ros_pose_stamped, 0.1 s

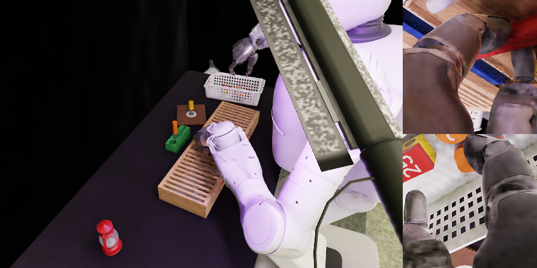R 407 -431 114, 6 -23 -97, -97 -26 1, 43, tips -52 -68 201, -49 -121 201, -26 -77 96, -5 -81 91, 14 -87 80. L 350 8 52, -6 -37 -93, 99 -16 0, 8, tips -38 88 191, -38 103 191, -22 72 103, -2 75 100, 16 82 88. Camera 82 756 804, 30 -69 -66, -91 -40 1
right_pose: {position: {x: 0.4071, y: -0.4312, z: 0.1142}, orientation: {x: 0.788, y: -0.604, z: 0.093, w: 0.075}}
right_gripper: {position: 0.0434}
right_thumb: {thumb_x: -0.0519, thumb_y: -0.0679, thumb_z: 0.2011}
right_index: {index_x: -0.0489, index_y: -0.1209, index_z: 0.2010}
right_middle: {middle_x: -0.0256, middle_y: -0.0770, middle_z: 0.0962}
right_ring: {ring_x: -0.0052, ring_y: -0.0812, ring_z: 0.0914}
right_little: {little_x: 0.0140, little_y: -0.0867, little_z: 0.0805}
left_pose: {position: {x: 0.3501, y: 0.0081, z: 0.0522}, orientation: {x: 0.748, y: 0.636, z: -0.146, w: 0.122}}
left_gripper: {position: 0.0077}
left_thumb: {thumb_x: -0.0378, thumb_y: 0.0878, thumb_z: 0.1906}
left_index: {index_x: -0.0382, index_y: 0.1029, index_z: 0.1910}
left_middle: {middle_x: -0.0219, middle_y: 0.0719, middle_z: 0.1030}
left_ring: {ring_x: -0.0020, ring_y: 0.0752, ring_z: 0.1001}
left_little: {little_x: 0.0162, little_y: 0.0822, little_z: 0.0877}

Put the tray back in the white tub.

right_pose: {position: {x: 0.4071, y: -0.4312, z: 0.1142}, orientation: {x: 0.788, y: -0.604, z: 0.093, w: 0.076}}
right_gripper: {position: 0.0463}
right_thumb: {thumb_x: -0.0518, thumb_y: -0.0682, thumb_z: 0.2010}
right_index: {index_x: -0.0487, index_y: -0.1203, index_z: 0.2009}
left_pose: {position: {x: 0.3501, y: 0.0082, z: 0.0530}, orientation: {x: 0.748, y: 0.636, z: -0.147, w: 0.122}}
left_gripper: {position: 0.0171}
left_thumb: {thumb_x: -0.0397, thumb_y: 0.0838, thumb_z: 0.1930}
left_index: {index_x: -0.0386, index_y: 0.1042, index_z: 0.1916}
left_little: {little_x: 0.0161, little_y: 0.0824, little_z: 0.0876}
